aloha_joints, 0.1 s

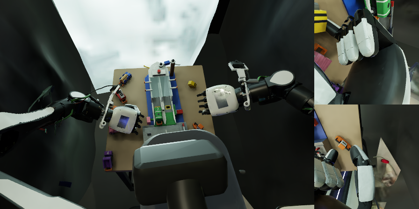R joints -16 -40 60 -106 62 -8, 367 -182 125, -25 0 -97, 5 -100 -1, 26, tips 43 99 66, 46 47 71, 22 75 5, 35 74 -9, 46 75 -28. L joints 42 -62 77 88 -67 52, 394 132 16, 2 1 -100, -41 -91 -2, 18, tips 40 -96 71, 39 -51 72, 22 -73 14, 35 -74 -2, 50 -73 -16. Camera 22 43 765, 51 -3 -86, -4 -100 1
[0.731, -1.087, 1.348, 1.544, -1.161, 0.908, 0.20, 0.040, -0.096, 0.071, 0.039, -0.051, 0.072, 0.022, -0.073, 0.014, 0.035, -0.074, -0.002, 0.050, -0.073, -0.016, -0.276, -0.697, 1.049, -1.856, 1.078, -0.146, 0.28, 0.043, 0.099, 0.066, 0.046, 0.047, 0.071, 0.022, 0.075, 0.005, 0.035, 0.074, -0.009, 0.046, 0.075, -0.028]

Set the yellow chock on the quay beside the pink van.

[0.744, -1.100, 1.361, 1.535, -1.159, 0.916, 0.00, 0.040, -0.096, 0.071, 0.039, -0.051, 0.072, 0.022, -0.073, 0.014, 0.035, -0.074, -0.002, 0.050, -0.073, -0.016, -0.276, -0.697, 1.049, -1.856, 1.078, -0.146, 0.33, 0.043, 0.099, 0.066, 0.046, 0.048, 0.071, 0.022, 0.075, 0.005, 0.035, 0.074, -0.009, 0.046, 0.075, -0.028]
